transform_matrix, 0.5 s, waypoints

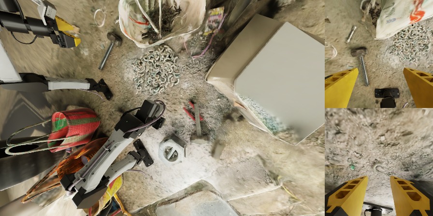R 281 -194 56, -1 -1 -100, 44 -90 1, 46. L 274 356 304, 49 1 -87, -1 -100 -1, 94. Camera 502 -281 573, -30 22 -93, 73 -58 -37
right matrix: 0.898 0.440 -0.009 0.281 0.439 -0.898 -0.012 -0.194 -0.014 0.006 -1.000 0.056; gripper: 0.046
left matrix: 0.874 -0.005 0.485 0.274 -0.011 -1.000 0.008 0.356 0.485 -0.013 -0.874 0.304; gripper: 0.094

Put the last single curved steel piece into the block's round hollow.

right matrix: 0.928 0.371 -0.010 0.274 0.371 -0.929 -0.008 -0.187 -0.012 0.004 -1.000 0.042; gripper: 0.041
left matrix: 0.874 -0.006 0.486 0.275 -0.011 -1.000 0.008 0.356 0.486 -0.013 -0.874 0.305
